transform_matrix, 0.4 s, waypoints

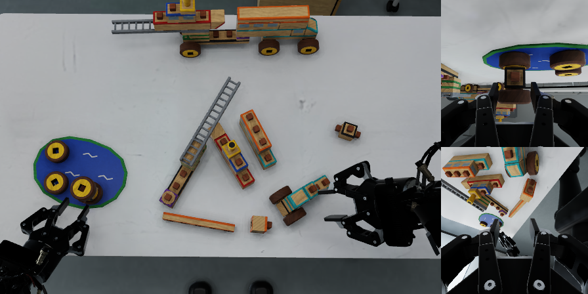R 270 -172 217, 8 62 -78, -94 -22 -27, 46. L 288 329 64, 80 -32 -51, 37 93 0, 45. Camera 166 21 1005, 26 0 -97, -1 -100 0
right matrix: 0.335 -0.939 0.080 0.270 -0.756 -0.217 0.617 -0.172 -0.562 -0.267 -0.783 0.217; gripper: 0.046
left matrix: -0.471 0.367 0.802 0.288 0.182 0.930 -0.319 0.329 -0.863 -0.004 -0.505 0.064; gripper: 0.045

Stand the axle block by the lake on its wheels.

right matrix: 0.335 -0.939 0.079 0.269 -0.757 -0.218 0.616 -0.172 -0.561 -0.267 -0.783 0.217; gripper: 0.047
left matrix: -0.470 0.369 0.802 0.313 0.183 0.929 -0.321 0.319 -0.864 -0.004 -0.504 0.044; gripper: 0.046
